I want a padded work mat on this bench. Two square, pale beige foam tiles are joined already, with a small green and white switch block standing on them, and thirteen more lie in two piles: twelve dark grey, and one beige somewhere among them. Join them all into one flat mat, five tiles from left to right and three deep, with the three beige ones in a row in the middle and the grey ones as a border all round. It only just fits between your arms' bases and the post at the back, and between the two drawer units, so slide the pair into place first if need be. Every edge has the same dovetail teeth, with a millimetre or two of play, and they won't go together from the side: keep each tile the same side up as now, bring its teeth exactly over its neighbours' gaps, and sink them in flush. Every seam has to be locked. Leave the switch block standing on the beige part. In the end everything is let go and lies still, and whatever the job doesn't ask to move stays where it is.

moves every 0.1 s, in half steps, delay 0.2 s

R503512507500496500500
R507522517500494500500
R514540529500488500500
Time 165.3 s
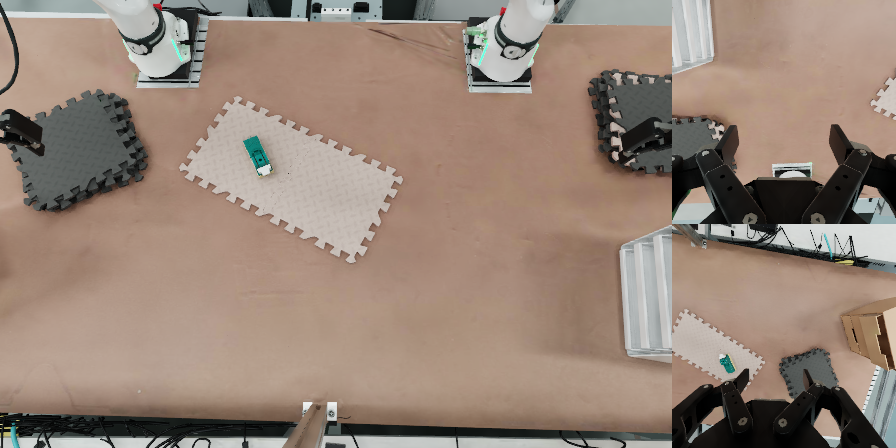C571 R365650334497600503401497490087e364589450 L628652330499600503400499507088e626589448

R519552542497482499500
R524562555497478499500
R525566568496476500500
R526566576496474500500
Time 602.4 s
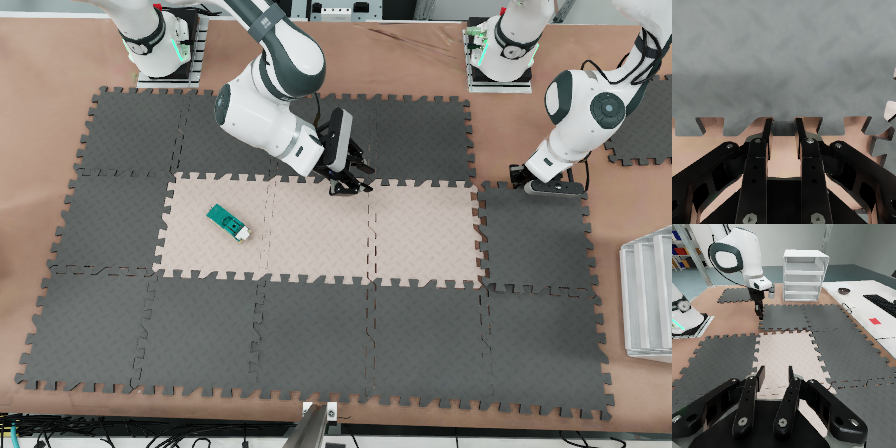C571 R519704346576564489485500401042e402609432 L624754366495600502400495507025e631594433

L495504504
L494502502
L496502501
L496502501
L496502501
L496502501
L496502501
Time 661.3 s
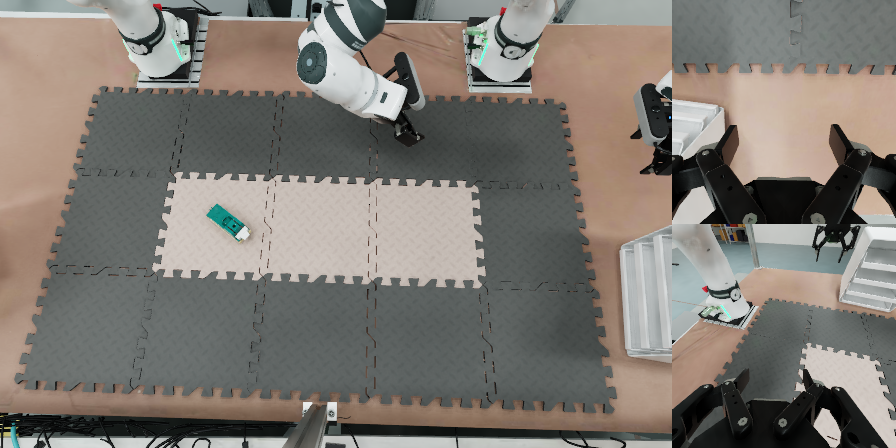C571 R548708385566574514520500402087e417615441 L671707362502600498504502600088e626587461

done
